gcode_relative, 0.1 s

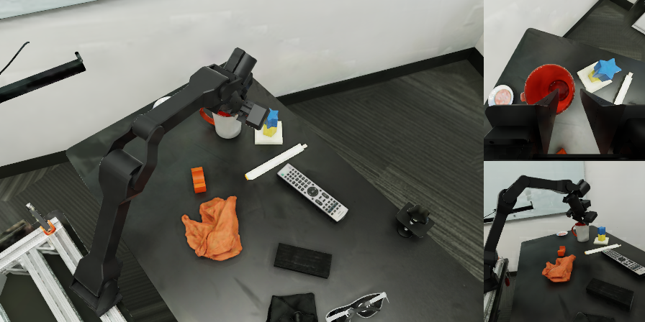R 526 141 120, 45 24 -86, 34 -94 -9, 34. Camera 78 -380 936, 36 40 -84, 75 -67 0

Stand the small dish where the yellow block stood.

G91 G1 X-17.9 Y13.6 Z6.3 A-0.8 B1.1 C0.4 S45.6
